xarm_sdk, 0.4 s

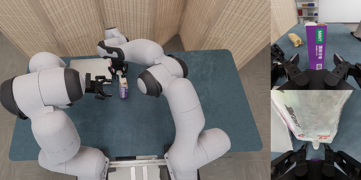R 527 77 24, -50 -6 -87, 11 -99 1, 38. L 397 122 127, 1 -94 -34, -100 -1 -1, 85. Camera -44 -3 1078, 40 -2 -92, -7 -100 -1
right.set_servo_cartesian([527.5, 77.2, 24.0, 179.4, 30.0, 5.9])
right.set_gripper_position(378)
left.set_servo_cartesian([397.0, 122.2, 126.8, -178.6, -70.3, -91.0])
left.set_gripper_position(846)

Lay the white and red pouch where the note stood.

right.set_servo_cartesian([528.8, 76.9, 23.1, 179.8, 30.2, 6.1])
right.set_gripper_position(339)
left.set_servo_cartesian([396.8, 121.9, 127.1, -178.7, -70.4, -90.9])
left.set_gripper_position(850)
